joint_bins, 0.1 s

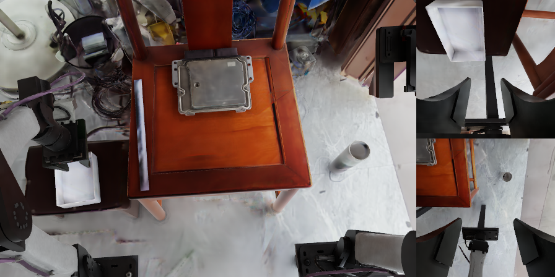R joints -10 85 109 -88 -6 -9, 268 -319 733, 46 1 -89, 0 -100 -1, 87. L joints 11 103 57 -42 2 6, 263 327 425, 4 -4 -100, 8 -100 4, 50. Camera 13 3 1274, 32 0 -95, -7 -100 -2

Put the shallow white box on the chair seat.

128 128 128 128 128 128 255 127 138 127 136 127 126 146
